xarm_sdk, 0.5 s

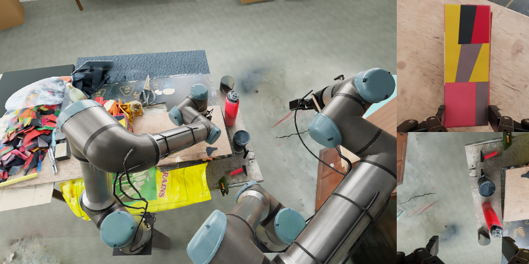R 371 -366 424, 46 0 -89, 1 100 1, 88. L 499 12 64, -1 0 -100, 48 -88 -1, 62. Camera -83 24 1046, 50 -1 -86, -2 -100 0
right.set_servo_cartesian([371.3, -365.7, 423.9, 179.2, 27.4, 178.8])
right.set_gripper_position(849)
left.set_servo_cartesian([498.9, 12.5, 63.8, -179.7, 0.4, 28.9])
left.set_gripper_position(602)

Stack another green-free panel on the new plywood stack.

right.set_gripper_position(850)
left.set_servo_cartesian([499.4, 11.3, 92.6, -179.5, 0.3, 28.8])
left.set_gripper_position(558)
